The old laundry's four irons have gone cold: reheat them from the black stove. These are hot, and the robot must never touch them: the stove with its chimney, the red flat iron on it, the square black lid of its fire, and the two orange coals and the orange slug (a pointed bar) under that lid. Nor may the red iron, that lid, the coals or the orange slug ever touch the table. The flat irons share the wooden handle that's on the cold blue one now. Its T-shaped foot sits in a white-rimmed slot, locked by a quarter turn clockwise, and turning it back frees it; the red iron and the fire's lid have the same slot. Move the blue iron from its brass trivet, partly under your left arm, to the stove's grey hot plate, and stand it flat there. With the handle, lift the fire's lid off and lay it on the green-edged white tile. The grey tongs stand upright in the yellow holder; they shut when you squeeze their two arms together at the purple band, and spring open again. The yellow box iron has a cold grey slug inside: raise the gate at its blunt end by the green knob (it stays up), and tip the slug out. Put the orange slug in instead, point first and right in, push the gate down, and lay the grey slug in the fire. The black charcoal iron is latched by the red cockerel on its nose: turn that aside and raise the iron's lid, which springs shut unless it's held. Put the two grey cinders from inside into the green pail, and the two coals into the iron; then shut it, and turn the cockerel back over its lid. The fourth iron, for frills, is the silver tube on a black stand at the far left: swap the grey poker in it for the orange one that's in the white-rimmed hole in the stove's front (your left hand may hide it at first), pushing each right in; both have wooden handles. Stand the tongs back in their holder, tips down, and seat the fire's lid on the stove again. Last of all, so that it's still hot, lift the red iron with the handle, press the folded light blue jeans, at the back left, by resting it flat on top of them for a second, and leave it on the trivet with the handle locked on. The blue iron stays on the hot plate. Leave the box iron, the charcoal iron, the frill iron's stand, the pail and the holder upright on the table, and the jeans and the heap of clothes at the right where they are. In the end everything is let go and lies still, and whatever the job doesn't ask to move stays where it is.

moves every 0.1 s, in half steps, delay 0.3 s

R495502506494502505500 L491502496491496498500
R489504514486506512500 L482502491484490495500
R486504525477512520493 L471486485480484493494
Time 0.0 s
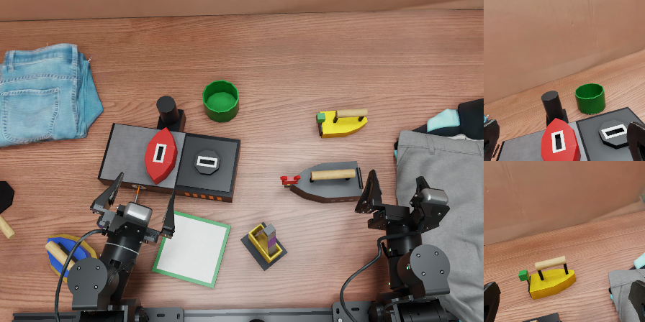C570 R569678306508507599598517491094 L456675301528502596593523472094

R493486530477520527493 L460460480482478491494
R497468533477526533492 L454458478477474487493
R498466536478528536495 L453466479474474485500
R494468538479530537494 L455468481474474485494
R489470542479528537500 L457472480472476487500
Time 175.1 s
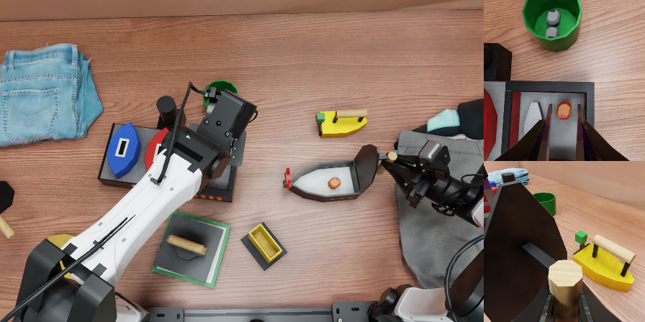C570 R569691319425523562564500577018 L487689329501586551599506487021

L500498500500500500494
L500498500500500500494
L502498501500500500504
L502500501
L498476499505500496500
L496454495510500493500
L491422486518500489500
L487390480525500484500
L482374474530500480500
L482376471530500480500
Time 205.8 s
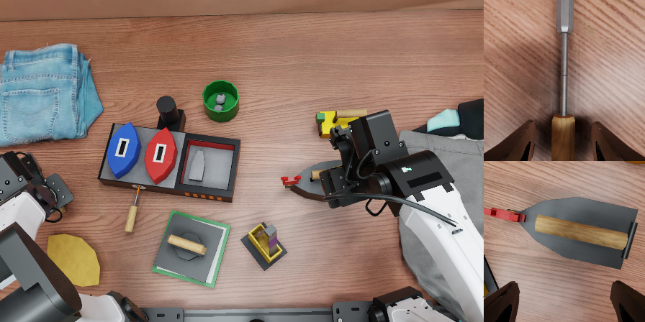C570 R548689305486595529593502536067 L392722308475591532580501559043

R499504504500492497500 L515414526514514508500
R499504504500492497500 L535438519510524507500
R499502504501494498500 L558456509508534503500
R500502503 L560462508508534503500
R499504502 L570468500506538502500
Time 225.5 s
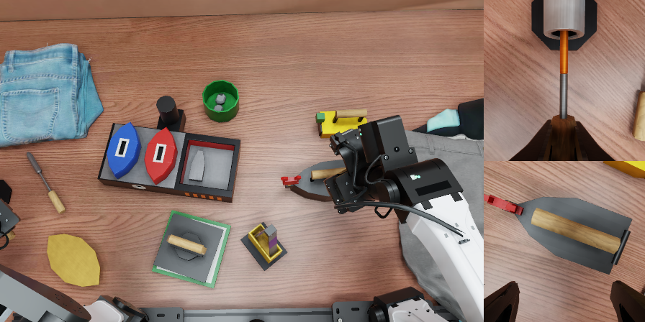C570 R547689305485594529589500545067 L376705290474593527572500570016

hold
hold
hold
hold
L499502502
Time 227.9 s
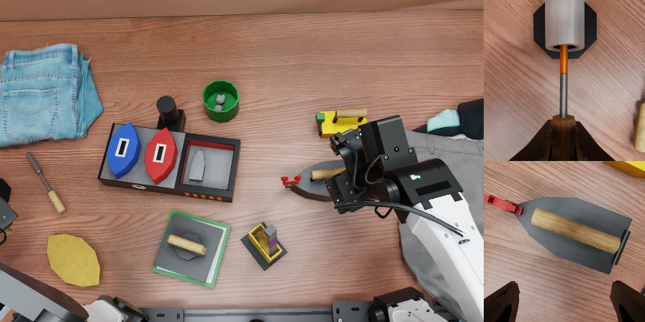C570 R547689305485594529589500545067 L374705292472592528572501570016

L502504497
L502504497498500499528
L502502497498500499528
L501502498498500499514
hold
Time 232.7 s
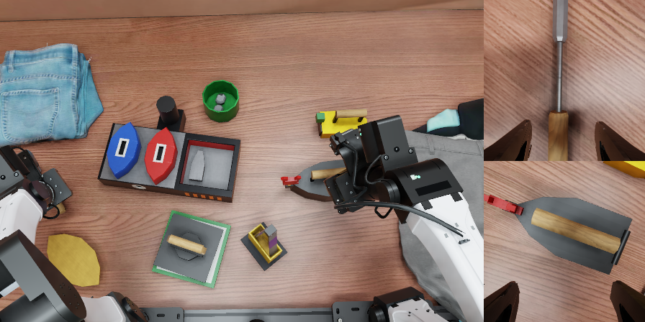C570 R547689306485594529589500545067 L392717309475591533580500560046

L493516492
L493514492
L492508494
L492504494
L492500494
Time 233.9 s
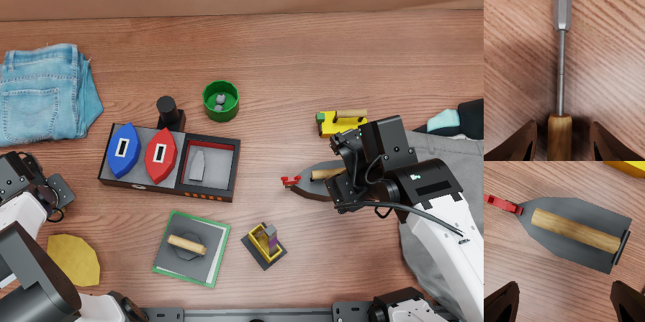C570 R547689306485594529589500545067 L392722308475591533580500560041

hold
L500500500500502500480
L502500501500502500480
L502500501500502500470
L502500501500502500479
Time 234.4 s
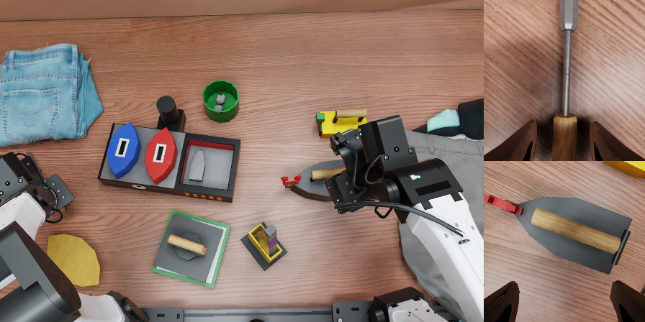C570 R547689306485594529589500545067 L392722308475591533579500561035

L502500501500500500485
L500500500500500500485
L500500500500500500485
L500472500
L499446502
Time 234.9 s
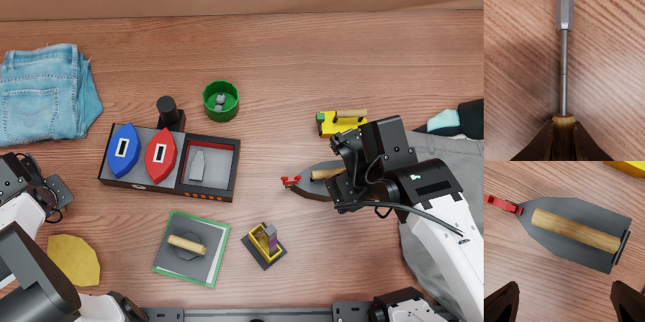C570 R547689306485594529589500545067 L392722308475591533580500560016

L498404503
L492370511508500506490
L502376504514504511490
L516398489518510513490
L526438479511510508490
L539470465506512505490
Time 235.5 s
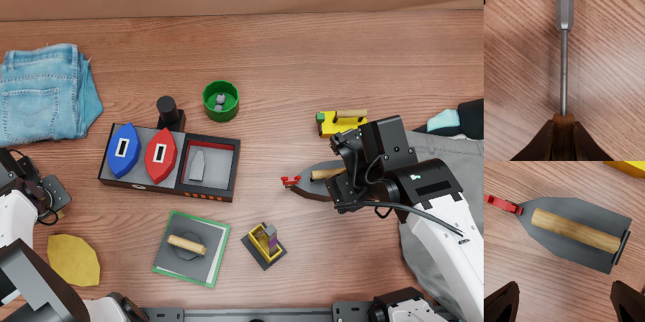C570 R547689306485594529589500545067 L394711304478593529580500560016

L553490453504514501490
L562494444504518501490
L563488447507518500490
L563490447507518500490
L563492447507518500490
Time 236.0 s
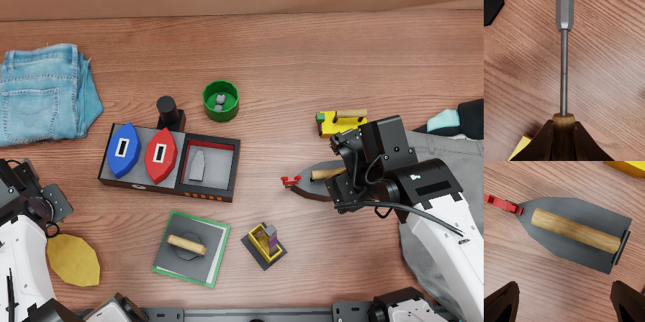C570 R547689306485594529589500545067 L402705295477592532584502555016

L563494447507518500490
L562494449507520500490
L560496450507520500490
L564512466507528500490
L567526481507534500490
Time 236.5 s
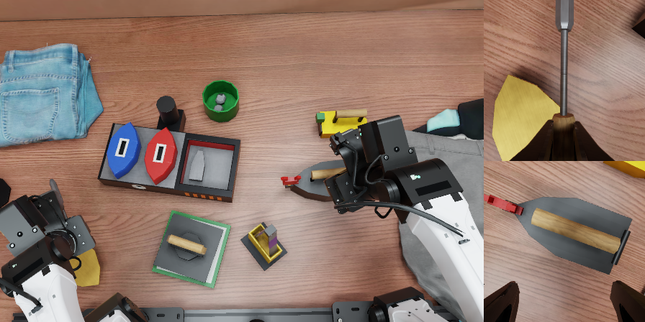C570 R547689306485594529589500545067 L415705281480592535589501546016

L553524493506530499490
L553526503504534498490
L550524507504536498490
L548524509504536498490
L543514510507540498490
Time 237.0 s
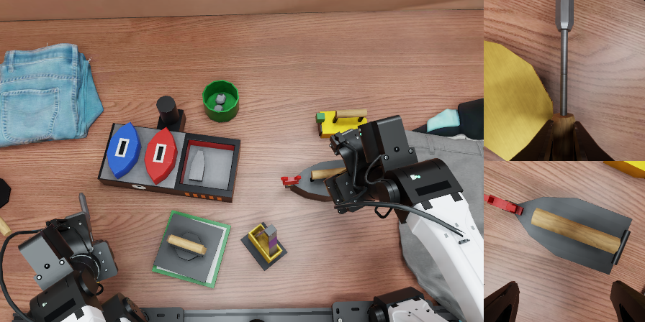C570 R547689306485594529589500545067 L425709275484590540594502533016

L540504510507542498490
L534498511507538498490
L534496511507538498490
L533498510507536498490
L534498508505536496490
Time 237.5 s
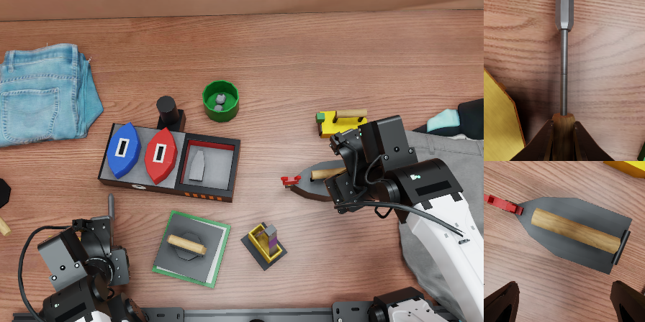C570 R547689306485594529589500545067 L432714275494591541599502512016

L530498507505528496490
L526502509504522495490
L520506513504518495490
L518504513504514495490
L516500509504512495490
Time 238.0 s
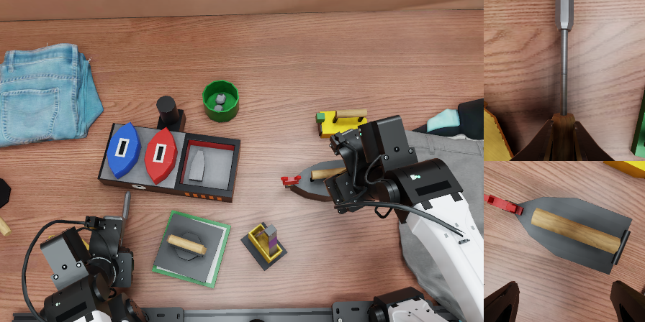C570 R547689306485594529589500545067 L435715276501590543600502494016

L514496508505508496490
L514494508505508496490
L512494507505506496490
L511494508505506496490
L510494507505504496490
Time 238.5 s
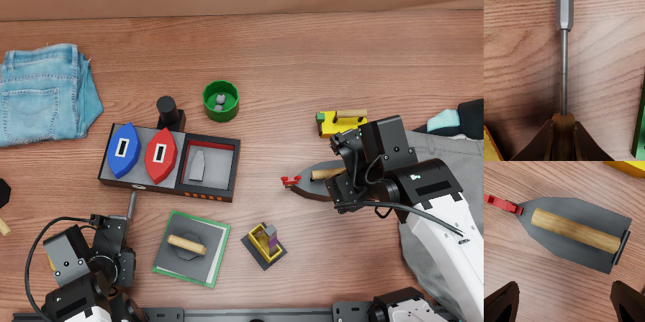C570 R547689306485594529589500545067 L436716277503591542599502490016

L506496505
L503496502
hold
hold
hold
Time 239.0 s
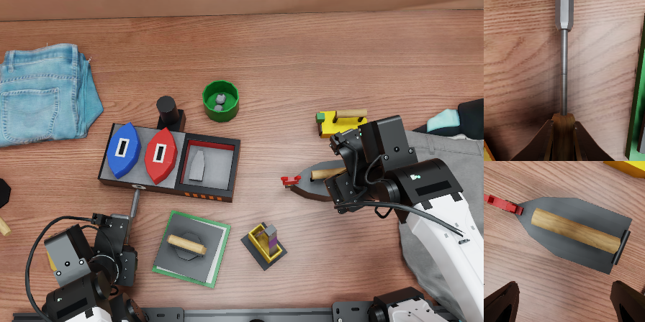C570 R547689306485594529589500545067 L437716278505590544599500488016

hold
L496500505
L493498512499502502490
L491500516
L492500517
L495494514
L495494514
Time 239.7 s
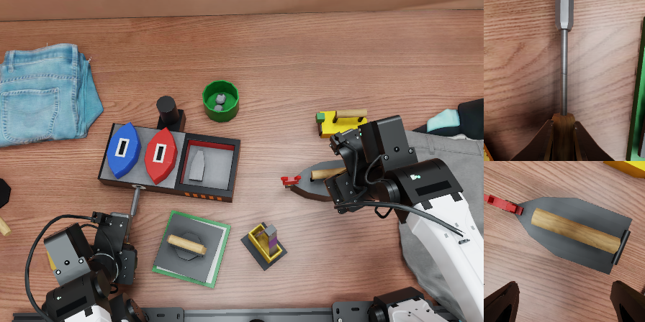C570 R547689306485594529589500545067 L437716279506590544599500487016

L494494518
L496498522
L497498523
L499496517
L499494512
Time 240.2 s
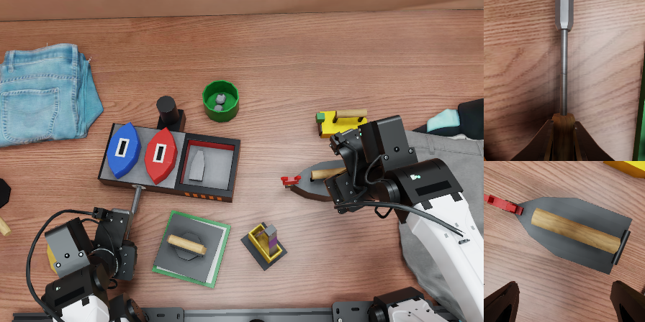C570 R547689306485594529589500545067 L437717281506590543599500485016

L498494509
L498494509
L498494509
L498494506
L498494506
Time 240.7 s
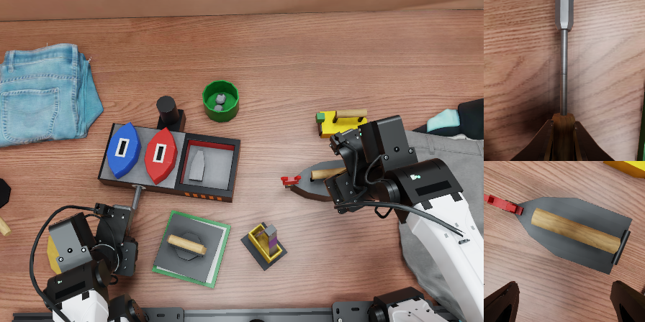C570 R547689306485594529589500545067 L437717282506590543599501485016

L498494506
L496494505
L496494505
L496494505
L496494505
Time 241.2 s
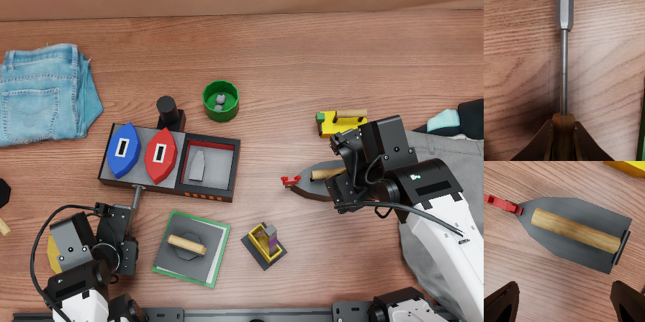C570 R547689306485594529589500545067 L437718283506590543599500486016

L498494503
L498494503
L498496503
L498496503
L498496503
L498496503
L499496502
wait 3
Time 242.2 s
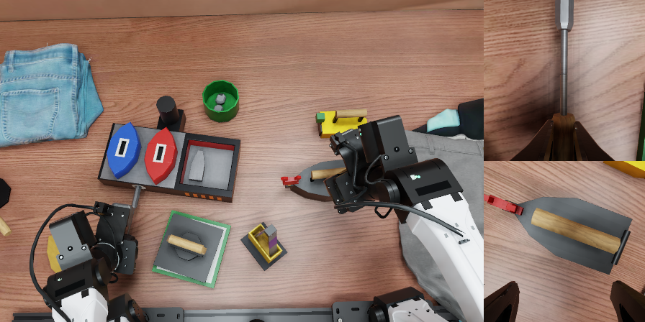C570 R547689306485594529589500545067 L437717283506590543599500486016

L501498506
L500496513
L503492522
L505488534
L505490539
L504494541
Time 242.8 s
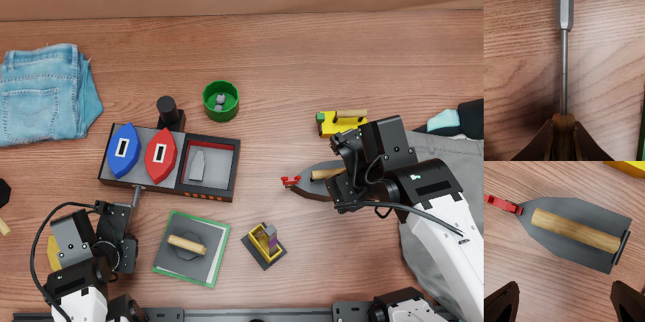C570 R547689306485594529589500545067 L437717284505591542599501486016

L506494542
L504494541
L503494530
L502494527
L502496527
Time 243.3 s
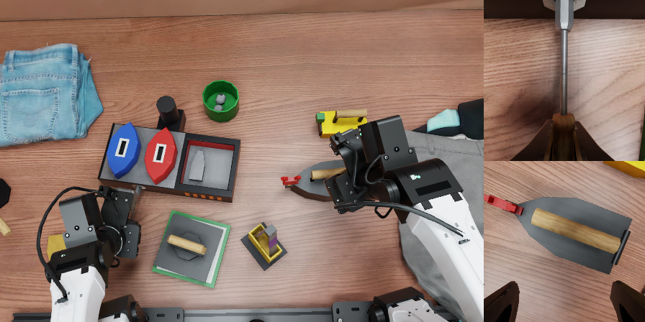C570 R547689306485594529589500545067 L438717290506591541599501485016

L502496527
L502496524
L501496521
L500498523
L500500523
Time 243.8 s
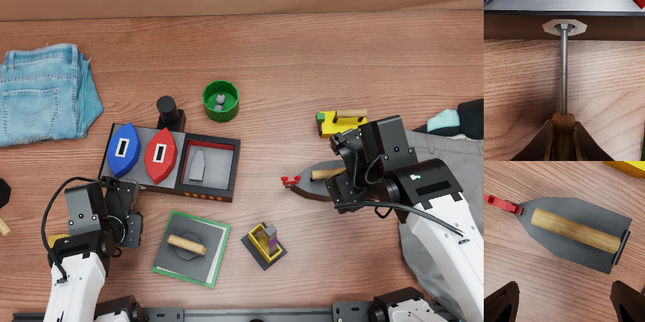C570 R547689306485594529589500545067 L438717295506591541599500486016

L499500517
L500498510
L499498504
L499498504
L499498504
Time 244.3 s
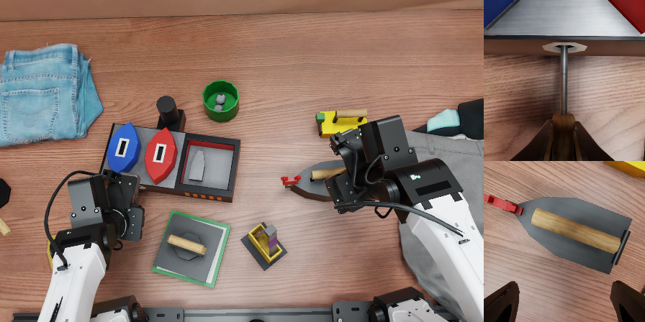C570 R547689306485594529589500545067 L439717298506591542599500486016

L499498504
L499500504
L499500504
hold
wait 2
L499498502500500500529
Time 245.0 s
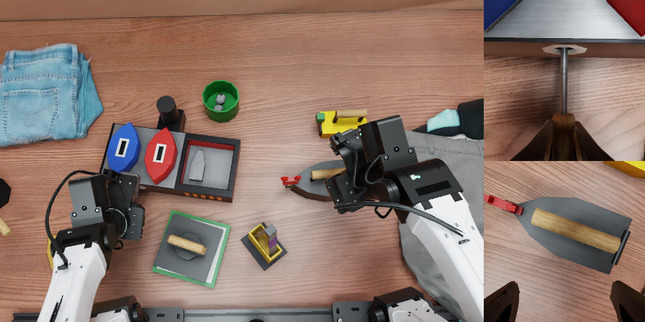C570 R547689306485594529589500545067 L439717298506591542599500486016

L499498502500500500529
L499502494498500499521
L503516480491500498500
L503518480491502498500
L503518480491502498500
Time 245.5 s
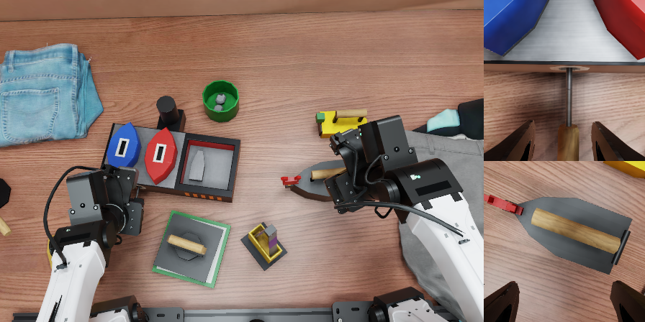C570 R547689306485594529589500545067 L438714301505589546599502486043

L505490481494502498500
L506462482494502498500
L509438494500514503500
L512424514507524508500
L520438510504536511500
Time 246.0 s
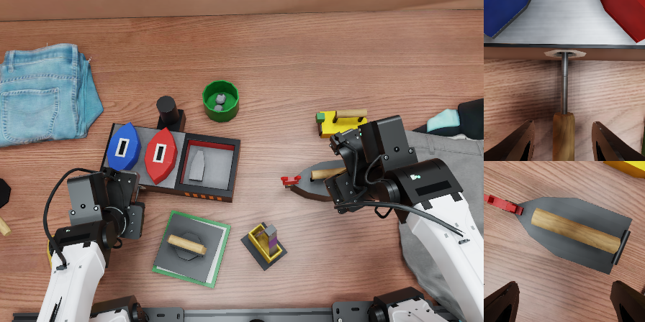C570 R547689306485594529589500545067 L439715296506592538599499486043

L526454502502544511500
L528464499500550513500
L531468499500554513500
L533470500502556514500
L534472498500558513500
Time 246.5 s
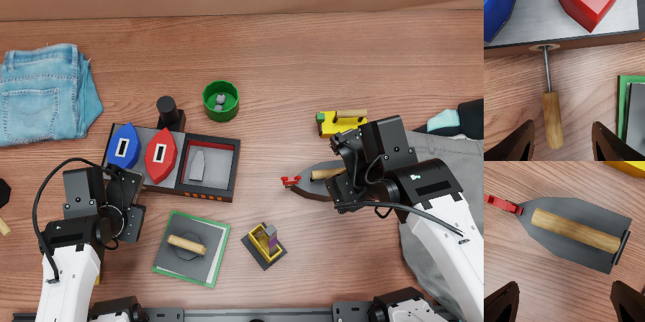C570 R547689306485594529589500545067 L443705294509594534595502469043

L532472497499556514500
L532474497499556514500
L530476497498556513500
L528476496496556515500
L528476496498556516500
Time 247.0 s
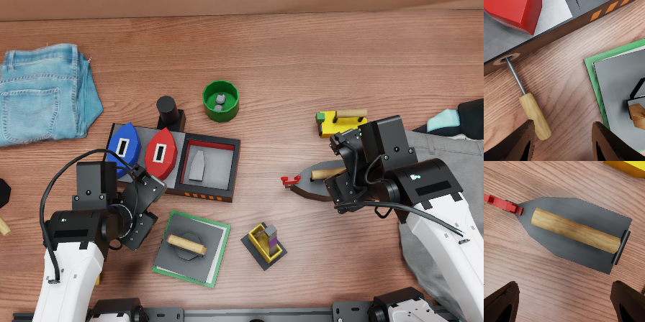C570 R547689306485594529589500545067 L450701292513595527578507438043

L526476495498554516500
L525478494498554516500
L525480497498554516500
L525480497498554516505
L525478497498554516505
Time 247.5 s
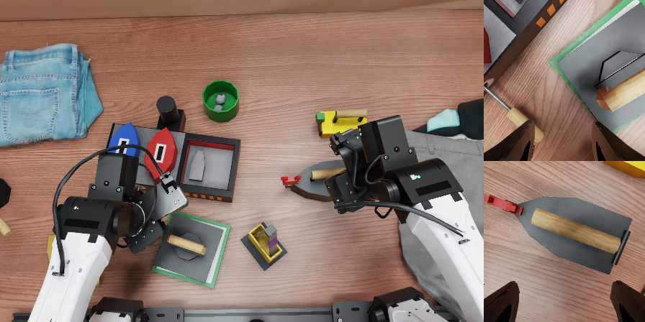C570 R547689306485594529589500545067 L456698288514598516552507415043

L525478497498554516500
L525478497498554516500
L525480494498552516500
L525480494498552516500
L525480497499552514500
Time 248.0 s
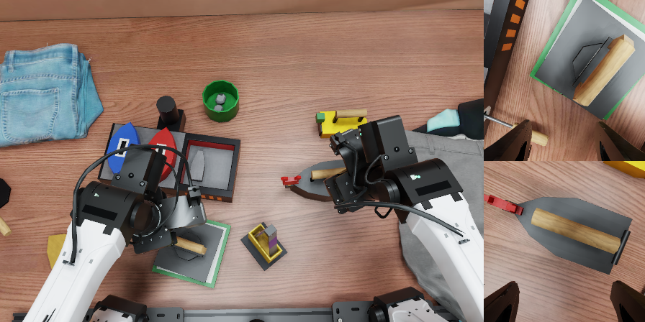C570 R547689306485594529589500545067 L462694285510599507520505402048

L525482497498552513500
L524486495498552513500
L522490494498550513500
L516492499500534510500
L507502500501522508500
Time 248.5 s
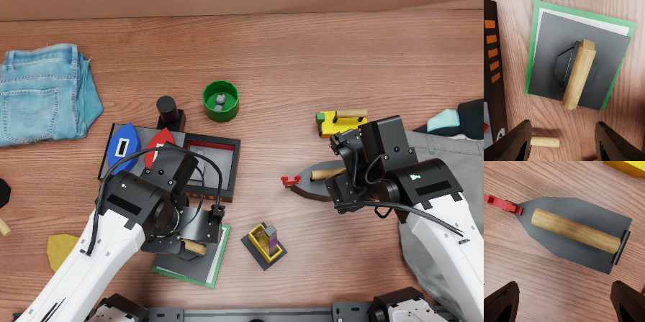C570 R547689306485594529589500545067 L468691282504600500487501401048

L502508501501514506500
L500512500501512506500
L498518496499510504500
L498524493498510506500
L497524490498510506500
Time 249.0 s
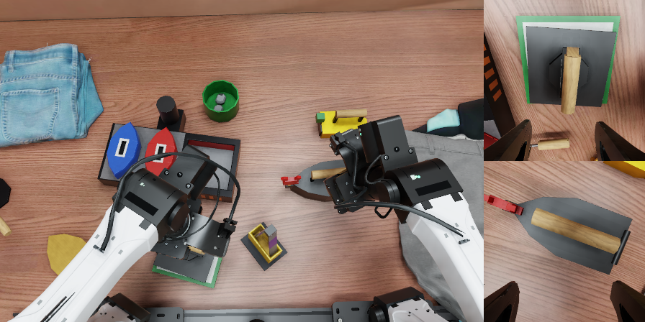C570 R547689306485594529589500545067 L470691281500600499473500404048

L498518493499510504500
L497514498499508504500
L496510499500506503500
L497508500
L496508499
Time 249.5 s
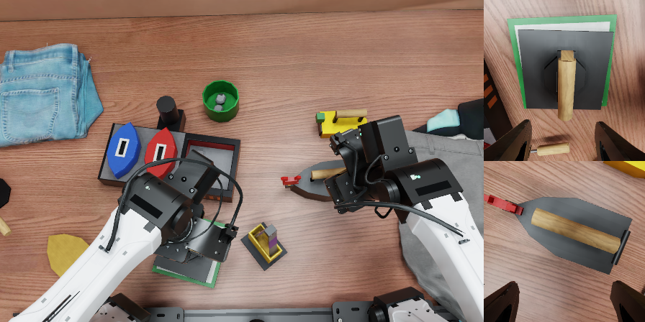C570 R547689306485594529589500545067 L470694279499600499470498405048

L497508500
L497506498
hold
hold
hold
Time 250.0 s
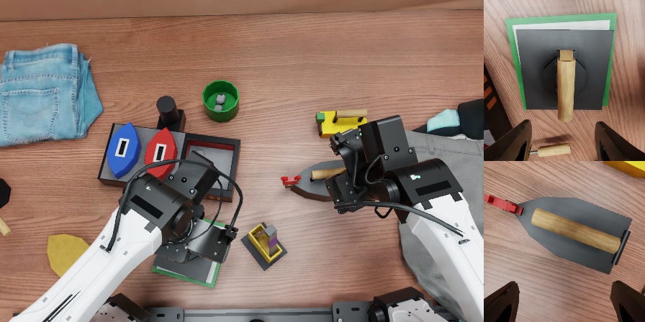C570 R547689306485594529589500545067 L470694279499600499468498405048

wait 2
L500524500
L500544500500498500500
L498552496
L496544495496496502500
L496530495496496502500
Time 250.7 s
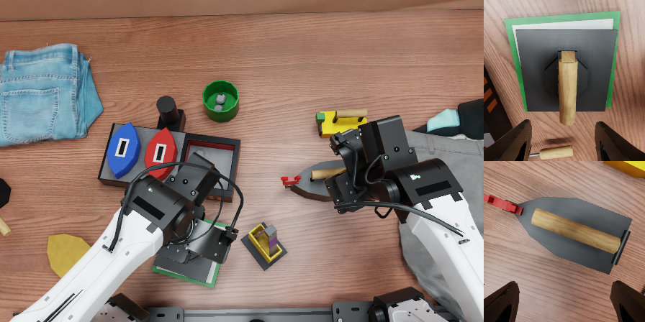C570 R547689306485594529589500545067 L470698280499600500467500406048

L498526496496496502494
L500524497499496502494
L500524497
L498522496496496502500
L498520499496494502500
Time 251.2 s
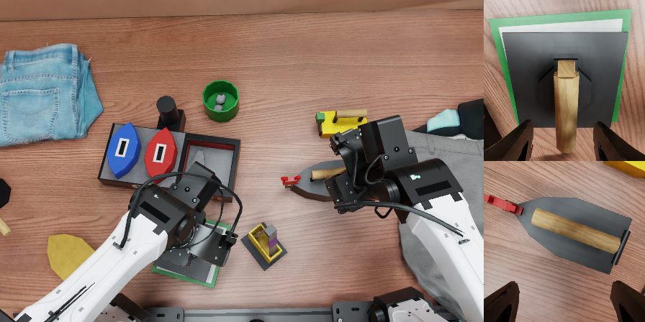C570 R547689306485594529589500545067 L470705279499600500467500406043

L498522499496494502500
L498522499497494500500
L497516498497494500500
L498508496496494502500
L498504499496494502500
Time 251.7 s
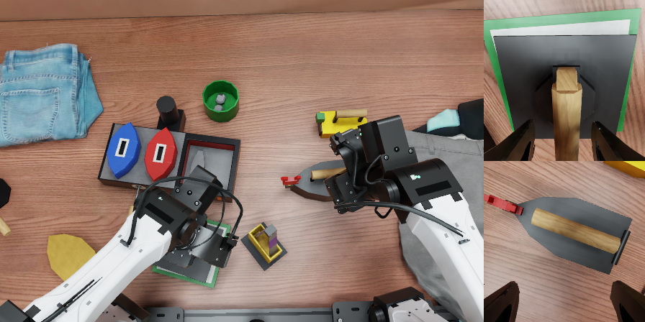C570 R547689306485594529589500545067 L470709279499600500467500406043

L498502499497494500500
hold
hold
hold
L500500500499496502460
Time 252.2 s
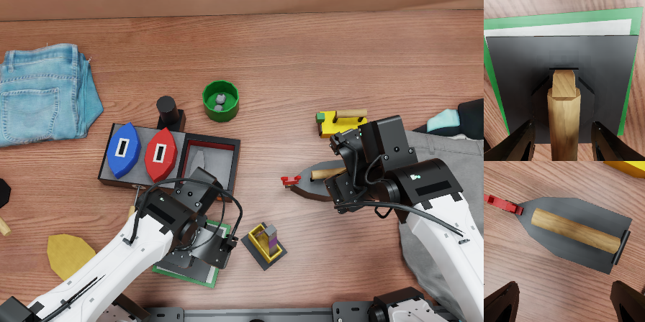C570 R547689306485594529589500545067 L470710279498600499467499406043

L500500500499498502460
L500500500500498500482
L500500500500500500484
L500500500500500500484
L500500500500500500484
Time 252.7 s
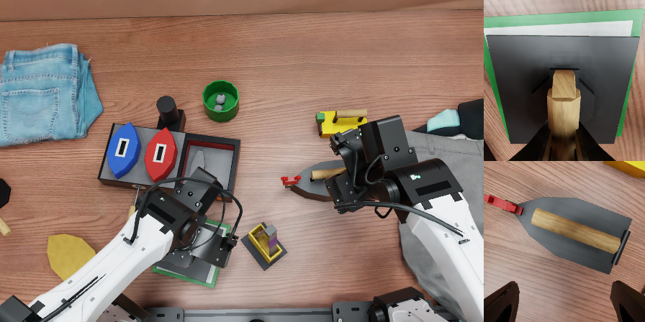C570 R547689306485594529589500545067 L470710279498600499469498405016

L500472500
L500446500
L506410512
L516382532510498493490
L526396558514494491490
L529422577514488491490
L522454567506488495490
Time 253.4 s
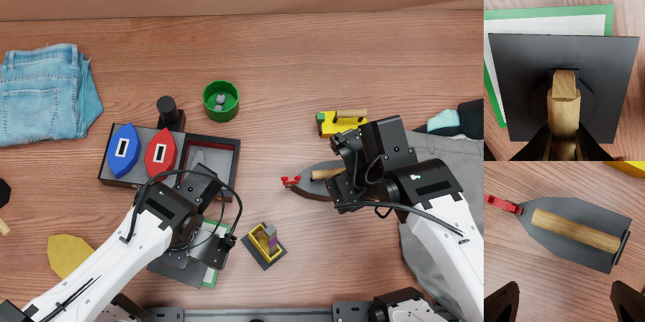C570 R547689306485594529589500545067 L469700277494600493469492405016

L519472567504486498490
L523478575504486498490
L526480588505482496490
L523482593505484496490
L520482593508484496490
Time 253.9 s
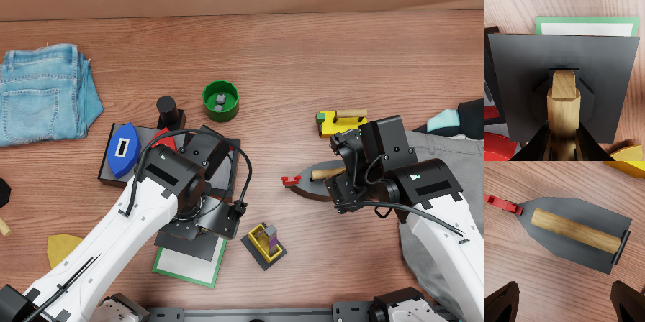C570 R547689306485594529589500545067 L474691291497600496476496403016

L516482588508488496490
L511486588507490498490
L505488589505494496490
L500490583504496498490
L499488554
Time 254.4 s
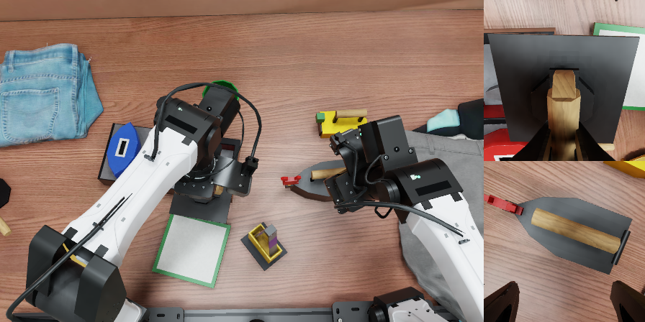C570 R547689306485594529589500545067 L479691308497600497485496401016

L499492544507502498490
L499496542507504498490
L496500545507504498490
L494500538504504498490
L494500531507504498490
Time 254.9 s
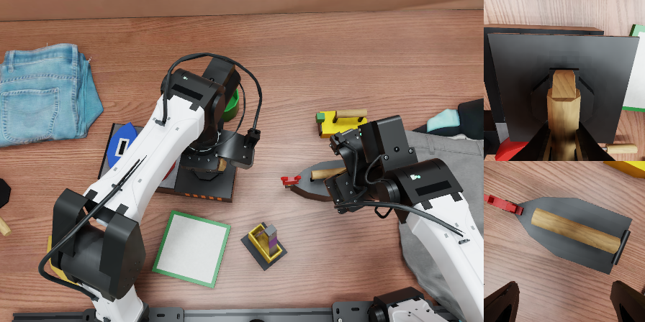C570 R547689306485594529589500545067 L480693318497600496488496401016

L498500526508504496490
L497502520508504496490
L495508514504504498490
L491514508
L491518506
